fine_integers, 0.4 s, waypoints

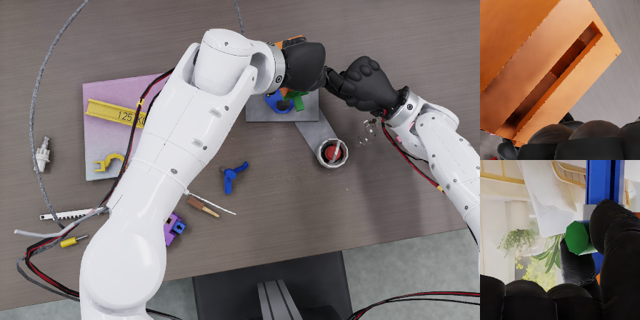R 564 -157 152, 10 89 -44, -84 -16 -52, 12, tips 16 -130 191, 16 -156 187, -3 -123 118, 10 -123 107, 23 -120 99. L 573 -91 250, 15 2 -99, 16 -99 0, 51, tips -35 109 200, -30 173 200, -27 122 116, -12 121 111, 6 120 104. Camera 347 50 1167, 8 -1 -100, -16 -99 0
56405,-15694,15193,-17830,10519,5270,1234,1621,-12977,19130,1618,-15623,18703,-251,-12262,11821,1008,-12296,10729,2346,-12035,9898,57321,-9132,24958,-31105,-2449,-2370,5136,-3454,10903,20014,-3004,17262,19973,-2743,12227,11648,-1182,12061,11140,609,11954,10357

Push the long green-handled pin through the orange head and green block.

56185,-14238,15180,-17828,10485,5304,0,1611,-12979,19132,1611,-15641,18716,-254,-12263,11819,1008,-12296,10729,2353,-12031,9906,57321,-9132,24958,-31103,-2449,-2383,1003,-3523,10936,20003,-3022,17286,19978,-2748,12231,11645,-1182,12062,11140,609,11954,10356
